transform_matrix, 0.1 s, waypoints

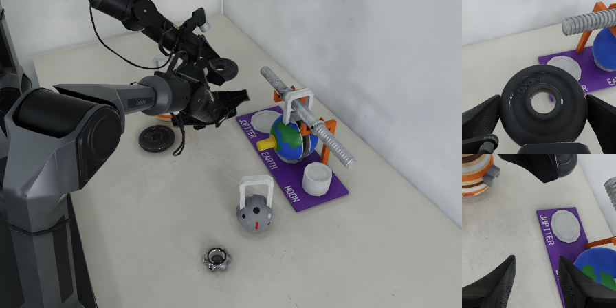R 391 43 136, 50 46 -73, 86 -34 37, 47. L 455 194 150, 70 -23 -68, -32 -95 -1, 94. Camera 126 -558 669, 31 64 -71, 89 -45 -1
right matrix: 0.081 0.863 0.499 0.391 0.818 -0.344 0.461 0.043 0.569 0.371 -0.734 0.136; gripper: 0.047
left matrix: 0.643 -0.322 0.695 0.455 -0.222 -0.947 -0.233 0.194 0.733 -0.005 -0.680 0.150; gripper: 0.094

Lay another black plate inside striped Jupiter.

right matrix: 0.116 0.862 0.493 0.378 0.768 -0.393 0.506 0.064 0.630 0.320 -0.708 0.121; gripper: 0.048
left matrix: 0.629 -0.338 0.699 0.451 -0.234 -0.941 -0.245 0.217 0.741 -0.009 -0.671 0.172; gripper: 0.053
